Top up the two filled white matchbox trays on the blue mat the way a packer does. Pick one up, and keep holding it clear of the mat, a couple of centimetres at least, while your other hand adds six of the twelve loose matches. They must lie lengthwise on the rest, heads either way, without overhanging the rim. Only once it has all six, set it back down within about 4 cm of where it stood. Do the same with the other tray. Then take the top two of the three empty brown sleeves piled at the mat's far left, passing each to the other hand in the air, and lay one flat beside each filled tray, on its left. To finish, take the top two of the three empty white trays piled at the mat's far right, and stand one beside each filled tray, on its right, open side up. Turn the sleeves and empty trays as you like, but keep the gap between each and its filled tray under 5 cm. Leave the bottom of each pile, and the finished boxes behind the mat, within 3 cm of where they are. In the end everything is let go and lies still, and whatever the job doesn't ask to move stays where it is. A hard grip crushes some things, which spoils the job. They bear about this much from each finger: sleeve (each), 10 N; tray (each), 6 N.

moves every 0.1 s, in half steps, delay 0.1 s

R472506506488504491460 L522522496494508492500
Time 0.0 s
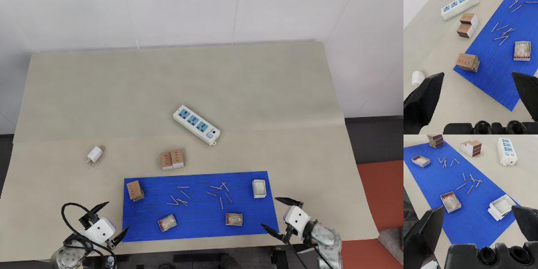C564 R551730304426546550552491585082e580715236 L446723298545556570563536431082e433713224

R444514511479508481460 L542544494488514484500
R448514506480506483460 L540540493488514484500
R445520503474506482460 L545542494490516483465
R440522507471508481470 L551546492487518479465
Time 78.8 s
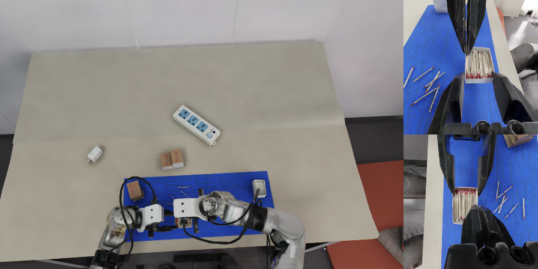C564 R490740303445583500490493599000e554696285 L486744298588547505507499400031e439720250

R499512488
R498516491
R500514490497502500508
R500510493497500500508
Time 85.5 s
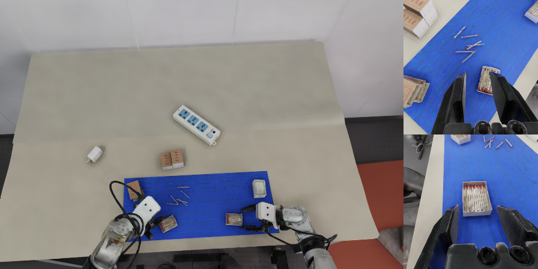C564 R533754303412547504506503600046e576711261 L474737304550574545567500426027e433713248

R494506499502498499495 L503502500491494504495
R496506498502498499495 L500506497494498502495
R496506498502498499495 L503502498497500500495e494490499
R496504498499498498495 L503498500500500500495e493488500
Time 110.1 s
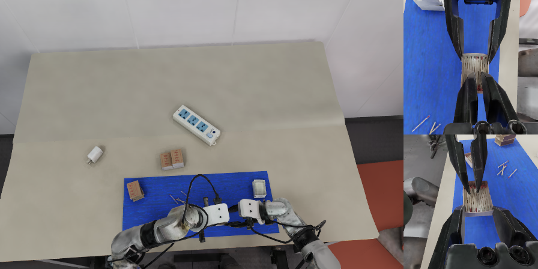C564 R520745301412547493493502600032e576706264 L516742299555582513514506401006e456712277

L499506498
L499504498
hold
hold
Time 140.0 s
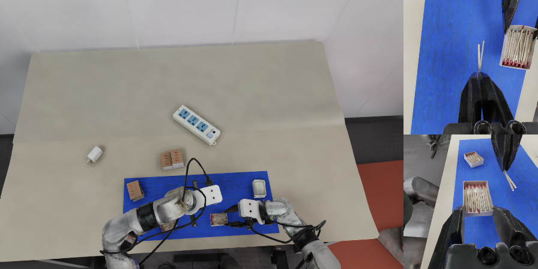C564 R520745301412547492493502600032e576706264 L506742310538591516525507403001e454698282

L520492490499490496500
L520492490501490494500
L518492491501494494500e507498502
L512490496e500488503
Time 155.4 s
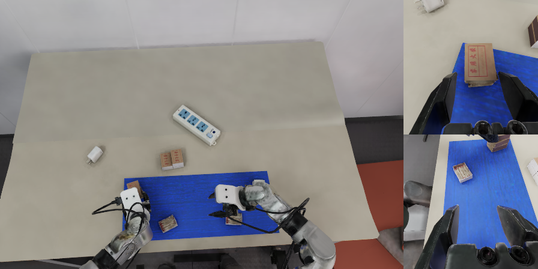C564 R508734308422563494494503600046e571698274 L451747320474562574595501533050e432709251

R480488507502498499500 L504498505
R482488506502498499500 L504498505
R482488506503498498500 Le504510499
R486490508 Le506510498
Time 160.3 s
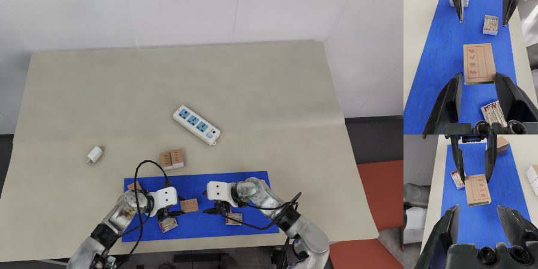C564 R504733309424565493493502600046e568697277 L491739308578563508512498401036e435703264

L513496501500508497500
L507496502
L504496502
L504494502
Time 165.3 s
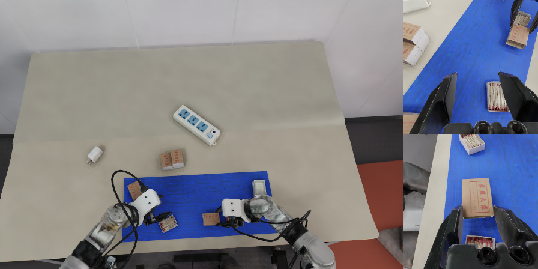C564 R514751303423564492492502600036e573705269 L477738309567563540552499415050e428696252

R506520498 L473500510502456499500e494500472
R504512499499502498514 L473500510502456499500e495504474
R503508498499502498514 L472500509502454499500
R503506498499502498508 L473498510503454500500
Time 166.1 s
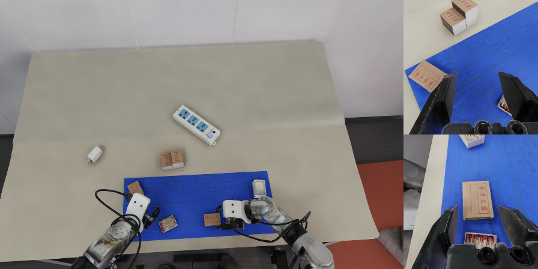C564 R515753302423564493493502600049e573706269 L467740312535563569589500455050e426697244

L473504507502454499500
L472508506500456500500
L469508505500456500500
L469510505500454500500
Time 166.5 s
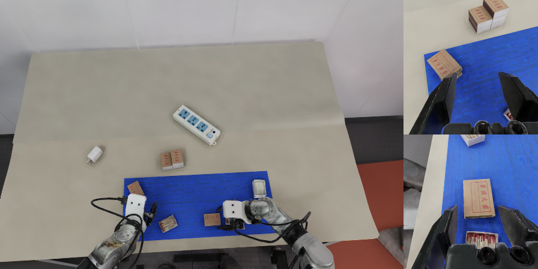C564 R515753302424564493493502600049e573706269 L462741314514563577598500481050e427701244

L472508506500454500500
L484506502500472500500
L486508501498476501500
L483508500498474501500
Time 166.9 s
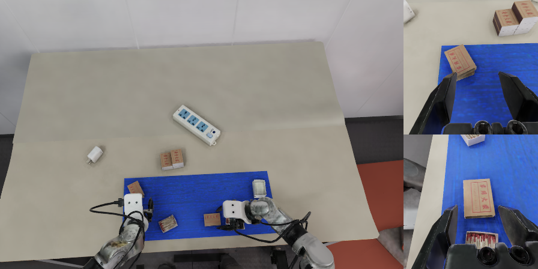C564 R515753302424564493493502600049e573706269 L457742316496562578600500505050e429706245

L484510502500472500500
L481512501498472501500
L482512503500474503500
L482512503500474503500
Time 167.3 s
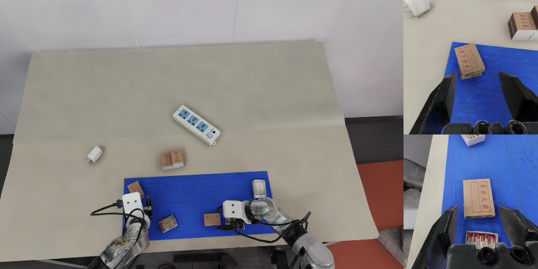C564 R515753302424564493493502600049e573706269 L455743317484563576598499521050e431710246

L487512499500480503500
L490506500501488504500e510518500
L494502499502496503500
hold
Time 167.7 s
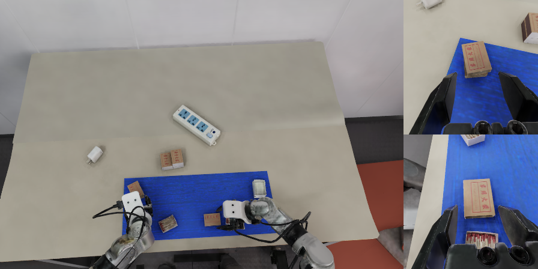C564 R515753302424564493493502600049e573706269 L453745317476564573595499532050e433713247

L496498501
L497498500
hold
hold
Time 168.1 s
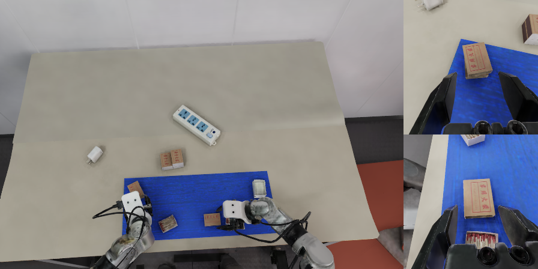C564 R515754302424564493493502600049e573706269 L453745317475563574595500532050e434714247

hold
hold
hold
hold
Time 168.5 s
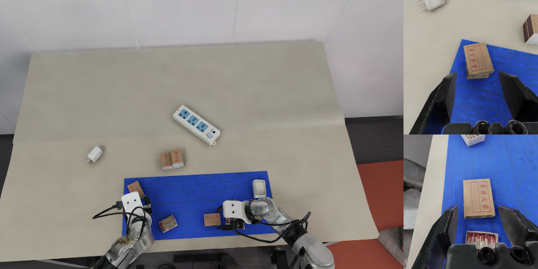C564 R515754302424564493493502600049e573706269 L453745317475562574595500532050e434714247

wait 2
R497478502 L499508508500492500500
R491458504 L497514517500484500500
R473438507 L497520520498480501500
R454430512 L493520515497482502500
R457442509 L494516509498488501500
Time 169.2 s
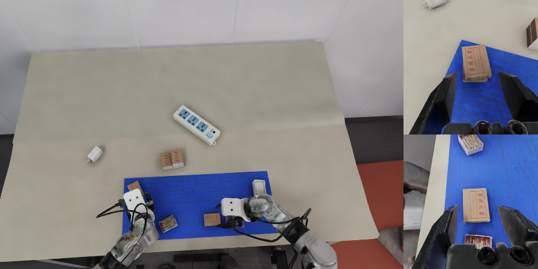C564 R513747303425566493492501600049e573703270 L453746319469562572592500539050e436717250

R452448513 L496512508498494501500
R445452513 L498510507
R446454515 L500508507
R466470510 L502506506
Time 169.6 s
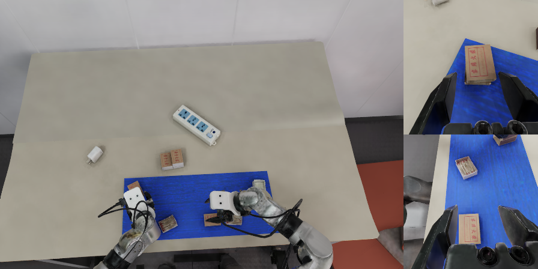C564 R505739305425566493492501600049e570700275 L452748320465563570590501543050e438719251

R470478510 L502504506
R468482511 L504502505
R466480510 L504502505
R471482511 L504502505
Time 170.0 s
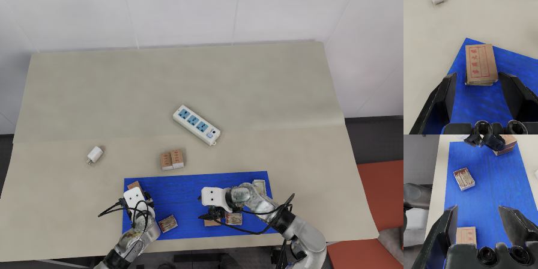C564 R500736307425566493492502600049e566699278 L451749321465563570590501544050e438719251

R475484511 L504502505
R477486509 L502502503
R479486508
R478484507
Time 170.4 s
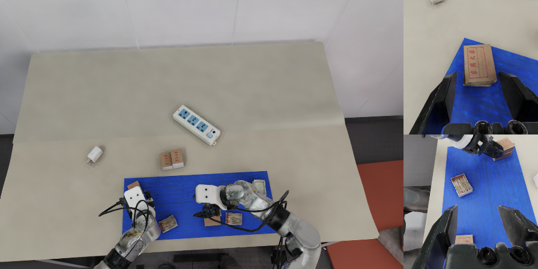C564 R496735308425566493493502600049e564698280 L452750321466563570590501543050e438719251

R482486506 L501502502
R486488505 L501502502500500500495
R491488504 L498504501500498500495
R492488503 L500502500500500500495
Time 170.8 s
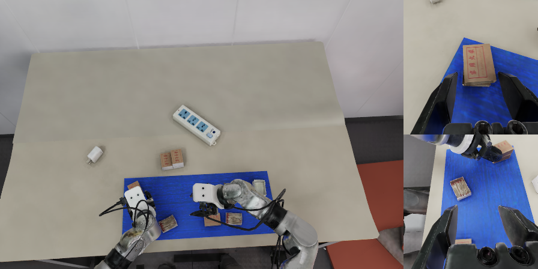C564 R495734308425566493493502600049e562698281 L452750321466563570590501543047e439719252

R491488502 L500502500500500500495
R491488502 L500500500500500500495
R494492502 L499500498501500502495
R497496502 L500500500500500500495
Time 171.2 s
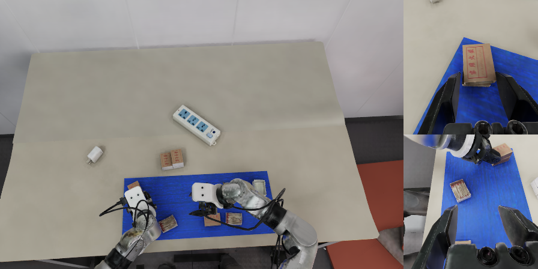C564 R494733308425565493493502600049e562698281 L452750321466563570590501544040e439719252

L500500500500500500495
L500502497500500500495
hold
hold
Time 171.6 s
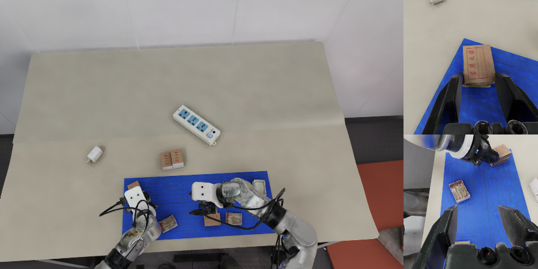C564 R494733309424565494494502600049e562698281 L452750322465562570590501544036e439719251

L503488498500510500495
L508476494500518500509
L513472491499532498500
L519474489499540496500
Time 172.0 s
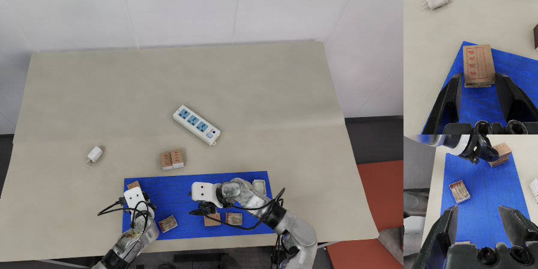C564 R494733309424565494493502600049e561698281 L452748321469562573593502537036e436717250

L521476487499546496500
L526478488499548496500
L527480490500548497500
L528482487500548497500
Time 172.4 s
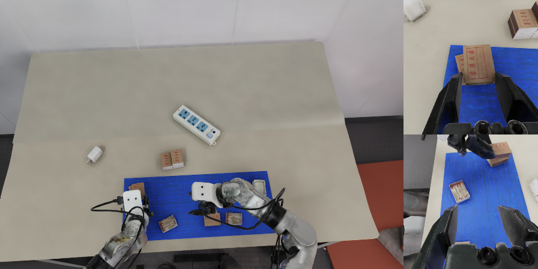C564 R494733309424565494493502600049e561698281 L455744318491563577599502511036e431709247

L528486487500548497500
L523482491502546499500
L525484489502546499500
L522486489502546499500
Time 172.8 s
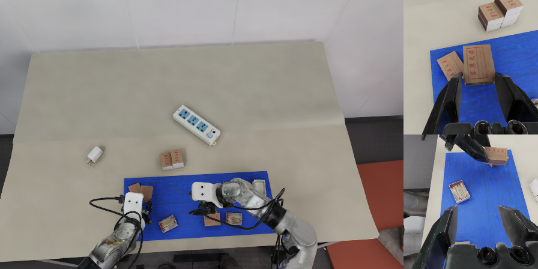C564 R494733309424565494493502600049e561698281 L460742315515563576598500481036e427702244

L520488490503546500500
L517488493503546500500
L515490494503544500500
L517490493503544500500
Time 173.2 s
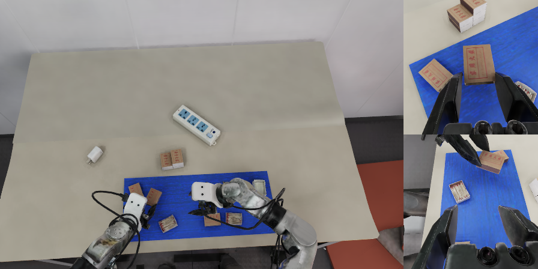C564 R494733309424565494493502600049e561698281 L465741313537563568588498453036e426697244

L518492491501546502500
L517494493501546502500
L517494493501546502500
L516498491501544502500
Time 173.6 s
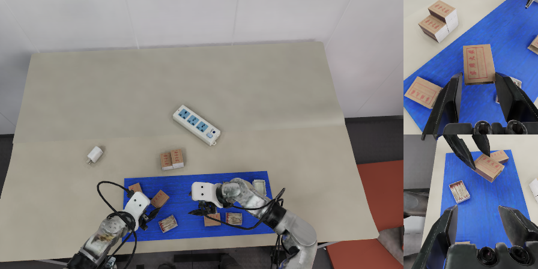C564 R494733309424565494493502600049e561698281 L470739311556562555571498430036e427696246

L517498493501544502500
L518498491501544502500
L518500494500544503500
L518500491500546503500
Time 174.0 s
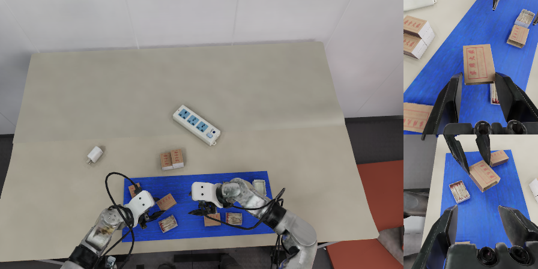C564 R494733309424565494493502600049e561698281 L475738309569562537548499412036e428698250

L518500494498546501500
L515502497498542501500e520524535
L509502498500528500500
L506500501501516502500
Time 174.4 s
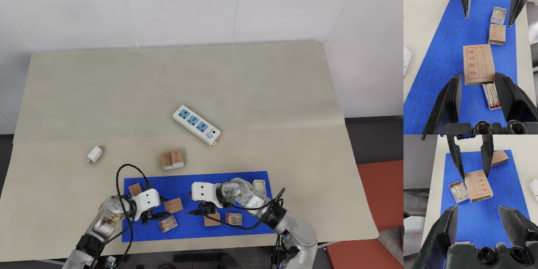C564 R494733309424565494493502600049e561698281 L480739307577562516522497402036e431702256

L505492506503510500500
L513490508503512500500
L514494505502512499500
L515496504502512499500
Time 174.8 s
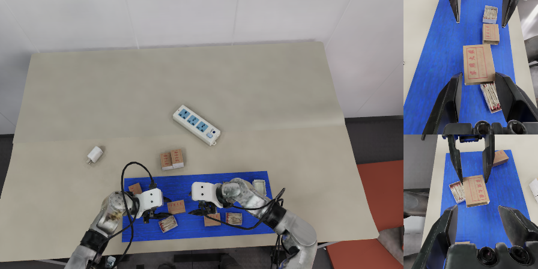C564 R494733309424565494493502600049e561698281 L482739307578562509513498401036e432703259

L511496505502510499500
L505496506
L499494506
L499494506
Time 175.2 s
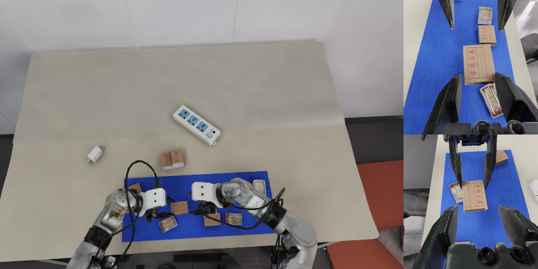C564 R494733309424565494493502600049e561698281 L483739306578562504507498400036e434704261

L499492506
L499492506
L499492506
L499494506
L500496503
L500496503
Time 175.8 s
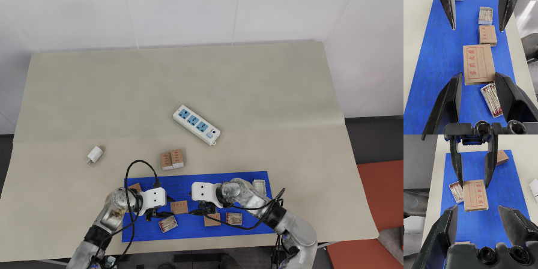C564 R494733309424565494493502600049e561698281 L483739307578562504507499400036e434704261

hold
hold
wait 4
R492510499500496500500
R487518499500492500500
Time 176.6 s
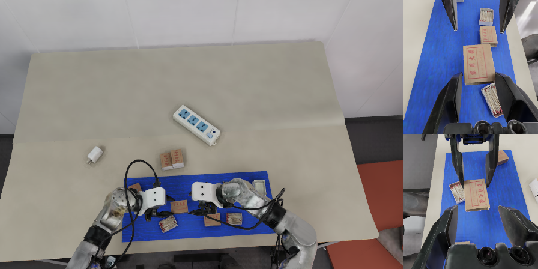C564 R493733309424565494493502600049e561698281 L483738307578562505507499400036e434704261

R486526501500492497500
R491526502500494497500
R493522500500494497500
R496520501
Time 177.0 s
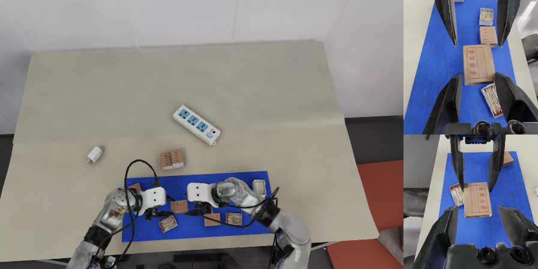C564 R490735309424564490489502599049e558700282 L483738307578562505507499400036e434704261

R496522498
R496522498
R499518498
R502514499499500498495
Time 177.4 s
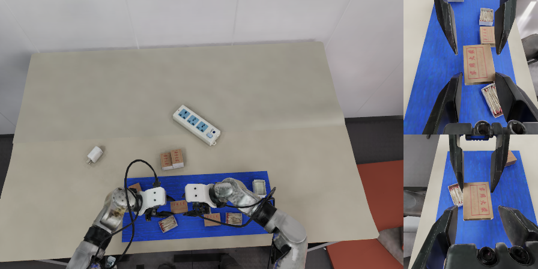C564 R489738309424564489487502599049e557701282 L483738307578562505507499400036e434704261

R503510498499500498495
R503508498499500498495
R503508498499500498495
R502508496499500498495
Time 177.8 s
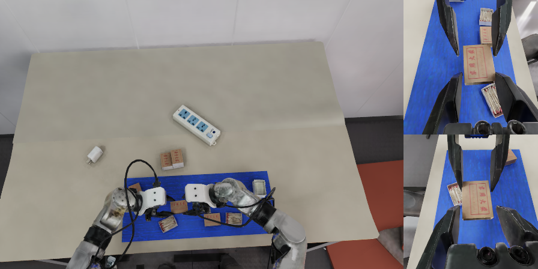C564 R489739309424564489488502599043e556701282 L483738307578562505507499400036e434704261

R500506497499500498495
R499504498500500500495
R500502500500500500495
hold
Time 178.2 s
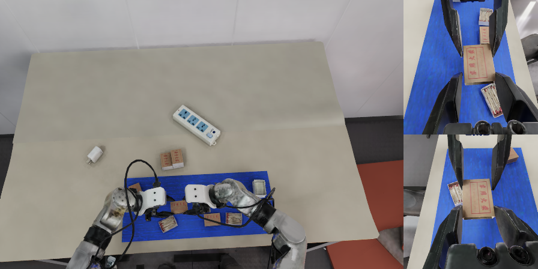C564 R489739309424565489487502599037e556702282 L483738307578562504507498400036e434704261

hold
hold
R500500500500500500495 L500500500500500500514
R500500500500500500509 L500500500500500500514
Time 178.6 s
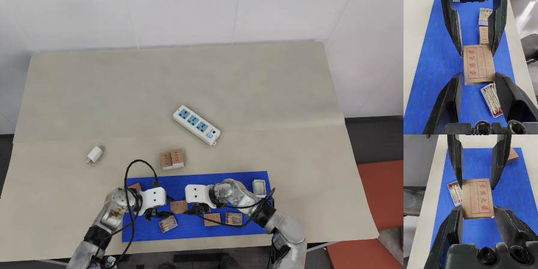C564 R489739309424565489488502599036e556702282 L483738307578562504507498400039e434704261

L500500500500500500508
hold
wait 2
L474488499
L448476496
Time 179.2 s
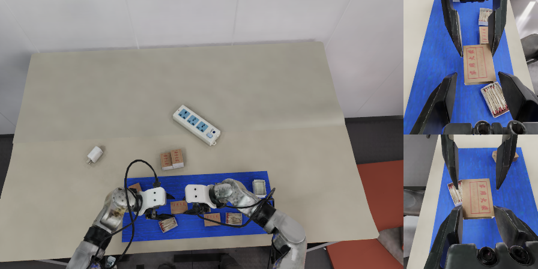C564 R489739309424565489488502599036e556702282 L483738307578562505507499400049e433703261

R484504492 L428474491499488498500
R468508486 L424480484499476498500
R465508486502502499500 L438486483499474498500
R455514483500504497500 L451482487502476496500
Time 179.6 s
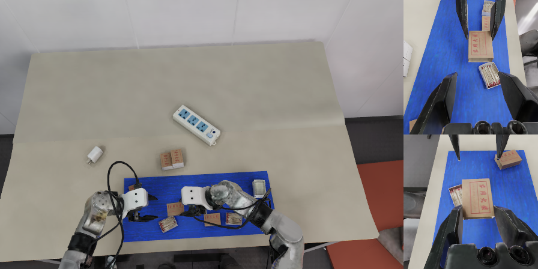C564 R486740307424564489487502599036e554703282 L470735305577563511516497401049e430699255

R441518477499506498500 L447480489502476496500
R431520474 L442482488503474498500
R435526476502506499500 L440480489503472498500
R437532479500506497500 L436480487503470498500
